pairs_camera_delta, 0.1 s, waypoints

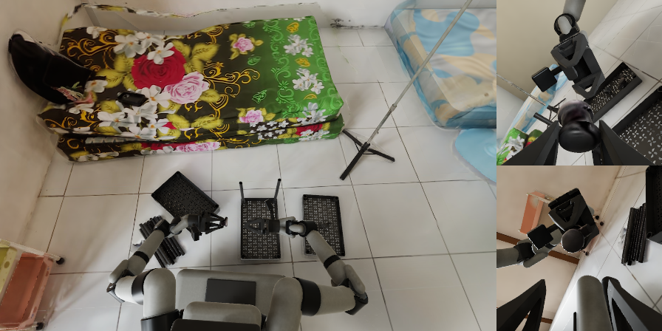R -5 250 1113, -100 -3 4, 3 12 99, 54. L -115 241 1114, 100 6 0, -6 94 35, 34. Camera 1379, 2 -49 -87

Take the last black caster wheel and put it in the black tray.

R: position x=-33 y=-4 z=-1 rotation rx=-0.2 ry=-0.6 rz=+0.9 grip=+1 | L: position x=+28 y=+2 z=-2 rotation rx=-0.2 ry=+0.5 rz=-0.1 grip=-33
